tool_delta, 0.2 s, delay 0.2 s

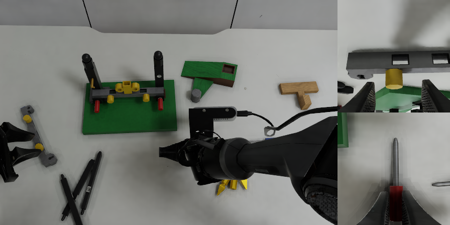R 62 684 265, 0 90 43, 100 0 -1, 10. L -307 656 262, 55 77 32, -50 0 86, 38. Camera 700, 0 89 47, 100 0 0

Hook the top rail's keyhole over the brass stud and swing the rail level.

R500500500500500500490 L498497515500500500499
